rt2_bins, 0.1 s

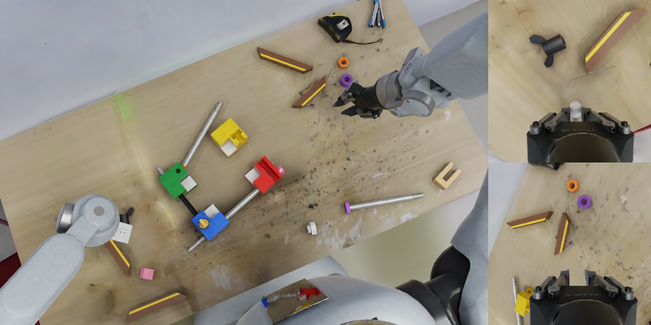R 395 -320 138, 28 27 -92, -78 -49 -38, 25. L 415 356 52, 24 31 -92, -79 61 0, 18. Camera 145 41 1239, 20 -9 -98, -42 -91 0

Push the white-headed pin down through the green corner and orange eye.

0 128 128 128 128 128 128 189 128 120 142 117 131 130 255
